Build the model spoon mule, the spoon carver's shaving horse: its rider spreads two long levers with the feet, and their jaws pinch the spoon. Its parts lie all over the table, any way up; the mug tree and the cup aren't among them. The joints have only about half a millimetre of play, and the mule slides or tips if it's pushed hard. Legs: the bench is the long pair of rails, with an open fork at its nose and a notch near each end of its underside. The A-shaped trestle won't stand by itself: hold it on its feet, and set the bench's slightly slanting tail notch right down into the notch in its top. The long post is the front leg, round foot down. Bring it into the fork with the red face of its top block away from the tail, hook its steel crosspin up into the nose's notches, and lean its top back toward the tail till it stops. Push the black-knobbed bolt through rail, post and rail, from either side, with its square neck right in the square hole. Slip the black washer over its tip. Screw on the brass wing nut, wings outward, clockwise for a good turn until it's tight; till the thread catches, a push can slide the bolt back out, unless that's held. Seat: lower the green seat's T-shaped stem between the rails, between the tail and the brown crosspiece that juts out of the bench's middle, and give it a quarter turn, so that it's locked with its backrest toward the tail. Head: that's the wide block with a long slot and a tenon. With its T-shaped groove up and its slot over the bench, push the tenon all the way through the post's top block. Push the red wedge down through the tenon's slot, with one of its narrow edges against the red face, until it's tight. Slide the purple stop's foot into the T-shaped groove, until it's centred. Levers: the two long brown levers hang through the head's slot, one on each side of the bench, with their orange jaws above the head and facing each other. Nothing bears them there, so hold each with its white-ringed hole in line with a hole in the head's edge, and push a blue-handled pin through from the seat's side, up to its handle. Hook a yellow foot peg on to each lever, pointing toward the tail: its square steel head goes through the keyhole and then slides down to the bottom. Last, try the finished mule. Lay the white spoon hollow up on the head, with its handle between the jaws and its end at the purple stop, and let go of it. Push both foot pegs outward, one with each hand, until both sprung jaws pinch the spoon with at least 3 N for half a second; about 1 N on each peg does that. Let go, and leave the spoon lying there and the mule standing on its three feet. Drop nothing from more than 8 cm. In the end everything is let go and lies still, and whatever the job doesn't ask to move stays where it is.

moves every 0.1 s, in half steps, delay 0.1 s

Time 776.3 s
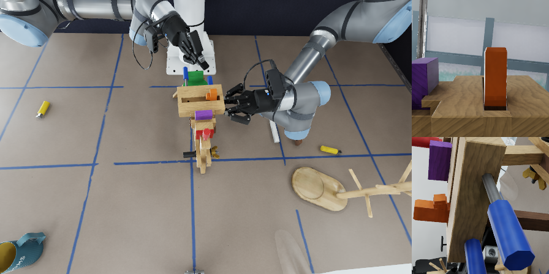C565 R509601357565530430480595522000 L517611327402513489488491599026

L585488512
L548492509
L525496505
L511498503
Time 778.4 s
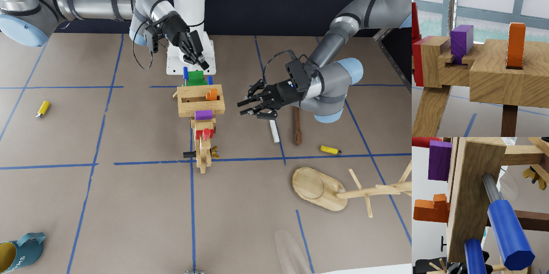C565 R509601357565530430480595522000 L535613327409536479473489596026

L576516523517476451500
L580512530517478451500
L582508538517478453500
L582504543518480457500
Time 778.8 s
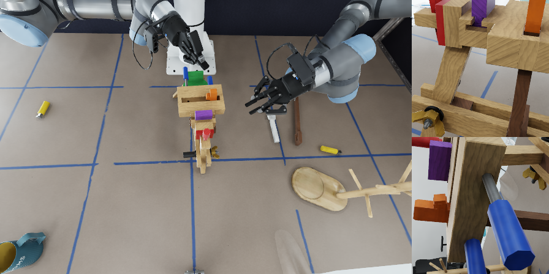C565 R509601357565530430480595522000 L544616329421555473461489591026

L578500546518484461500
L571498543515486466500
L559496539513488473500
L545496531509492481500
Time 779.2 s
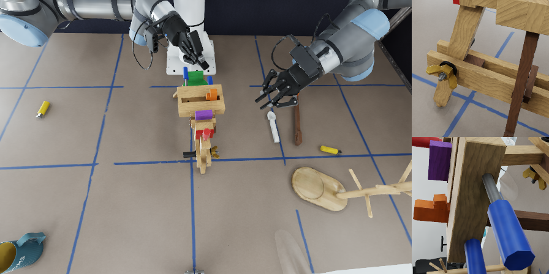C565 R509601357565530430480595522000 L553616334433569472453490588026

L529498521505494488500
L518498511504498493500
L510500505
L505500503
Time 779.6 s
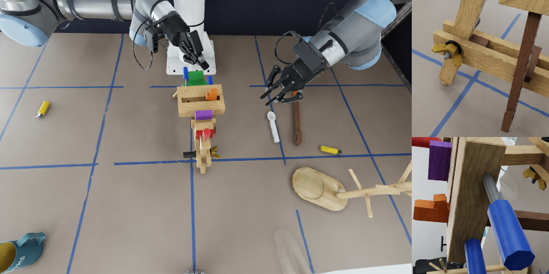C565 R509601357565530430480595522000 L557616337439574473450490586026

hold
hold
hold
L508500500499498498500
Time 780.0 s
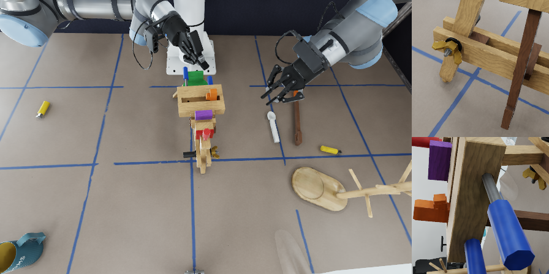C565 R509601357565530430480595522000 L558616337439575473450490586026

L528502496502496491500
L558504493505494482500
L594504493510490472500
L626502496516488464500
